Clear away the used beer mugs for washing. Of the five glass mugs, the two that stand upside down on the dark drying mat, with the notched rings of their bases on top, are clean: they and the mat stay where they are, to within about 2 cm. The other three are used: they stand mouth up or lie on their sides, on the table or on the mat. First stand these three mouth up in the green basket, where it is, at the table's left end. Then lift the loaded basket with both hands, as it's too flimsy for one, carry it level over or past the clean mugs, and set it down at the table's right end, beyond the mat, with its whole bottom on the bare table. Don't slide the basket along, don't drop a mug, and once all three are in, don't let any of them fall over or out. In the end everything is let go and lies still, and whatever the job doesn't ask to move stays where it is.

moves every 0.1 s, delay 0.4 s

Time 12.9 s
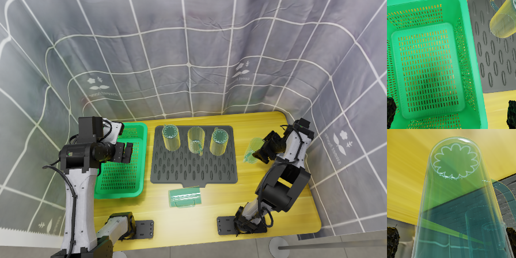C561 R568723344459586529437497422090 L429683327506589546598502483094

R502484489504479481500 L532509485504517505500
R505484491506477478500 L532510483504516505500
R504484493507476477500 L531509484503515505500
R504484494507475476500 L530510484503513505500
R504485494507475475500 L530510485502512506500
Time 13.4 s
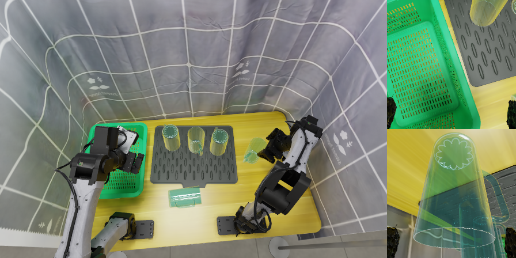C561 R570714341461588528445502417090 L440687321511588545593507463094

R504487494507475475500 L529511485501511507500
R505488494507476475500 L528511485500510507500
R506490494507476474500 L528514486498509509500
R506492496507476474500 L527516485497509511500
R507491498508476473500 L527517483496509512500
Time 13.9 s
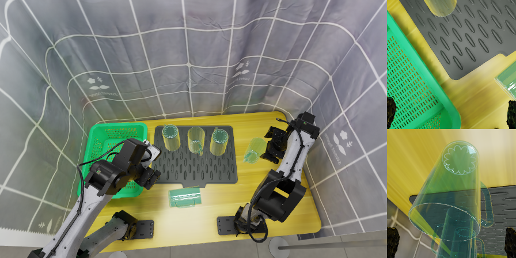C561 R569709340472592528470519407090 L455693312516590541578513439094

R508491501509476473500 L526516482496509514500
R509490502510476473500 L525513481496509515500
R510489503511476473500 L524510482497509516500
R510488504511476472500 L525508483497508516500
R509488505512476472500 L524508483498508517500
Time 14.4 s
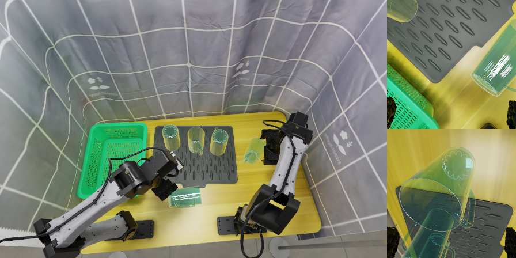C561 R566707335484595528501528404090 L470700305513594533561519423094

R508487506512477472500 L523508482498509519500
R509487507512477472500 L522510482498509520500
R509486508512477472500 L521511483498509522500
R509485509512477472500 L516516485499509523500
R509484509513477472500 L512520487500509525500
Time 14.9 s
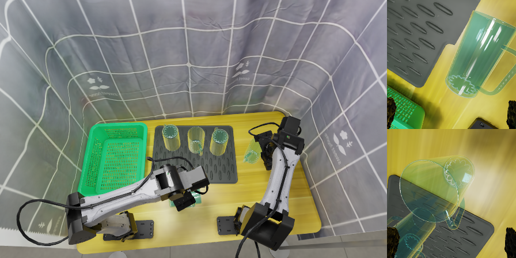C561 R565705332496594534534533412090 L485707297499597526543524413094

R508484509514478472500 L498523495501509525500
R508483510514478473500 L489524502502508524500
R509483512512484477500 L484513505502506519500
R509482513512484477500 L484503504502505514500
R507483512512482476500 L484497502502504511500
